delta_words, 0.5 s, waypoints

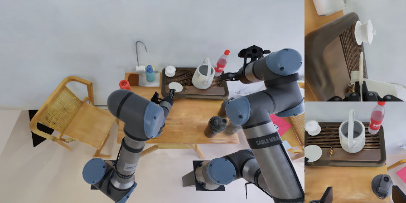R 366 614 460, 1 88 47, 100 0 -2, 88. L 122 910 593, 38 35 86, 17 -94 31, 6. Camera 1039, -2 87 49, 100 3 0

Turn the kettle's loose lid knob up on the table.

R right 0 L right 5 up 39 near 52 tipaway 14 cw 18 tipleft 41 close 6
